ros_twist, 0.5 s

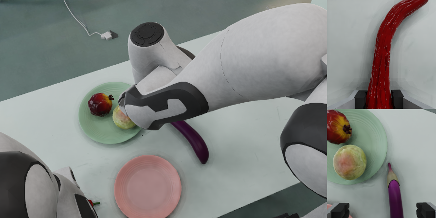R 475 -67 152, 0 -2 -100, 33 -94 2, 76. L 283 230 16, -2 0 -100, 100 3 -2, 26. Camera 90 50 921, 40 -15 -90, -35 -93 0

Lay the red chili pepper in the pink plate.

right_twist: {linear: {x: -0.106, y: -0.233, z: 0.094}, angular: {x: 0.00, y: 0.01, z: 0.00}}
right_gripper: {position: 0.078}
left_twist: {linear: {x: -0.045, y: -0.188, z: 0.136}, angular: {x: 0.06, y: 0.16, z: -0.43}}
left_gripper: {position: 0.019}
